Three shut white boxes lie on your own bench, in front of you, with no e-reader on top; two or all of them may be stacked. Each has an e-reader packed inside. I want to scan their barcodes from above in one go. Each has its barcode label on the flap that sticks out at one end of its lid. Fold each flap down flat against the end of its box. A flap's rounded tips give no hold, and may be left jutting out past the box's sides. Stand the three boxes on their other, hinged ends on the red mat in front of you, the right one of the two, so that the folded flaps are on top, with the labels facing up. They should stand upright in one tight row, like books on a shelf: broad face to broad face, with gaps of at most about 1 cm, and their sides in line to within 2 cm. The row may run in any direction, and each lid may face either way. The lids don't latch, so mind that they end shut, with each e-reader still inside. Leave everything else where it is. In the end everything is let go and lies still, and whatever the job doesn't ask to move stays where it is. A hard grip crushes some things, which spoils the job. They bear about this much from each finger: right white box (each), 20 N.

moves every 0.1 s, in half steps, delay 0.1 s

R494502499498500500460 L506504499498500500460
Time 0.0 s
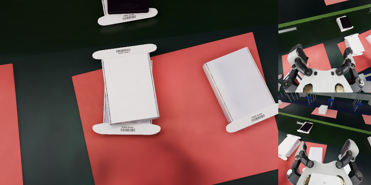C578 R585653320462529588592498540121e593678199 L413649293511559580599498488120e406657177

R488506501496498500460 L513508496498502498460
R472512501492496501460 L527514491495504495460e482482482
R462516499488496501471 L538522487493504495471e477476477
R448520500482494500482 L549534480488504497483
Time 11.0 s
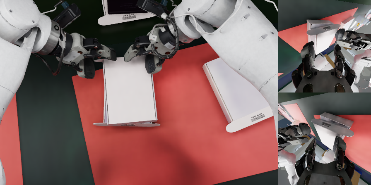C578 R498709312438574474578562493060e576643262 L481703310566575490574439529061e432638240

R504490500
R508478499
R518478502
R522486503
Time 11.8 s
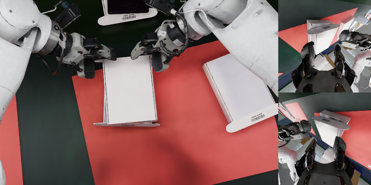C578 R503705312438574473578563492060e581641263 L481703310566575490574439529061e432638240

R514498502498500500500
R514494502
R510496501
R506498501
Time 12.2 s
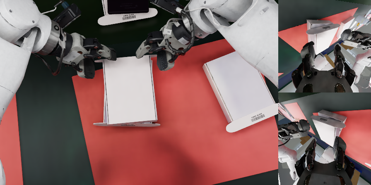C578 R506704313438574473578562492060e583640263 L481703310566575490574439529061e432638240

hold
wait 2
R498512498 L502512500
R498524498 L504524499500502500500
R497544496 L508540497500506500500
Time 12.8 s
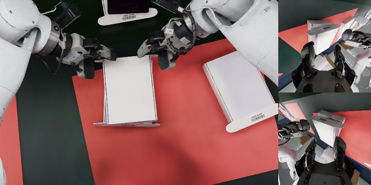C578 R506705313438574473578563492060e582640263 L481705310566574490574439529061e434638240

R495556495 L508548499500508500500
R493548495 L510536499
R493534495 L510522499e552478519
R484518496 L514512504e533488510
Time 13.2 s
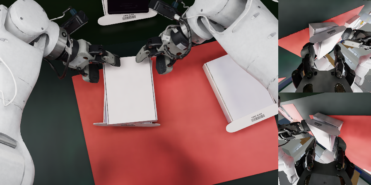C578 R505713313438574473578563492060e578642263 L483713309566574487574439526061e444635245

R478510495 L524504505
R478504495 L521498507
R484504496 L517498506
R486502496 L516496504
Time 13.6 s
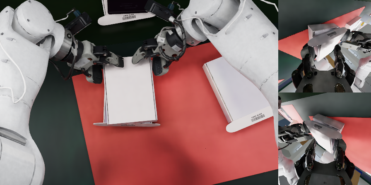C578 R503715312438574473578562492061e575643263 L485714309565575488575440527061e448634246

R486500496 L516496504
R487496494 L516492504
R487492494 L516488504
R489476495e515486506 L516470504
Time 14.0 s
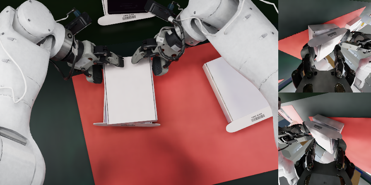C578 R503715312439574473579561492061e575642263 L485714310565575488575440527061e448634246

R489460495e525482509 L516454502
R490442497 L516436504
R486432496 L514428502504500497500e395526467
R487420494 L515418494504504497500e411506473
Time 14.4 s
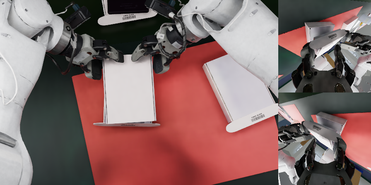C578 R503708312439575473579561491061e580639264 L485707311565575487575440529062e442634244

R487414494 L513418492504508499500
R489412495 L514414498504504499500
R489412493 L512412499
R492418481 L516414486504504497500
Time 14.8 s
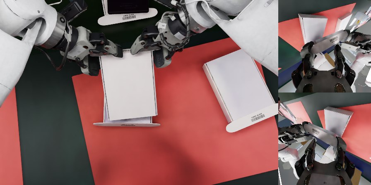C578 R503693312439575473579561491062e586635265 L485693309564576487576441528062e428634240

R496424469503498504500 L517418474504504497500
R500436450505498505500 L520432454507504495500e433480472
R502446436507498505500e569490482 L522446440509504495500e428482463
R500466421509496505500e567498476 L519468426510506501500
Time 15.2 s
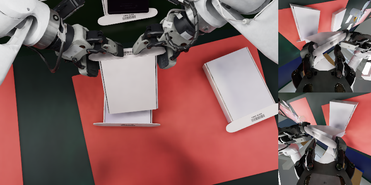C578 R504680306438575476578562492062e596632264 L486679303565575489575439526062e417631236

R506482418510496501500 L524478422510506499500
R504490436506496503500 L522486438506506497500
R504494436506498503500 L520490440508504497500
R505496430508500503500 L521492432510504499500e461500457
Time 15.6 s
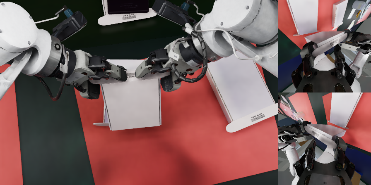C578 R506677293438576480578563496062e607633258 L488677291564577493576439521062e407632227

R505496426508498503500 L521492430508504499500e463498459
R505500426508498503500 L521496430510506499500
R505504424510498503500 L519502426510504497500
R505506426508498503500e538502466 L519502428508504497500
